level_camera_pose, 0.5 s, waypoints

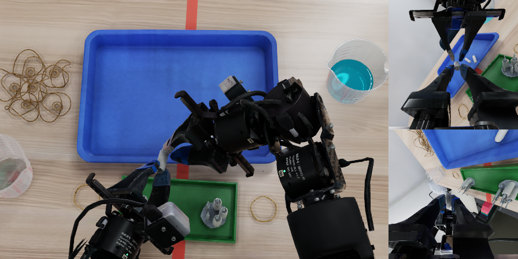R -32 758 225, -77 64 -6, 59 67 -45, 11. L -48 753 197, 40 27 87, 57 67 -47, 13. Camera 900, 0 95 32, 100 0 0
R492689306423564494559567455011 L488688299540527587557567453013

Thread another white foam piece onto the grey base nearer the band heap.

R492689306423564494559567455026 L488688299540527587557567453007
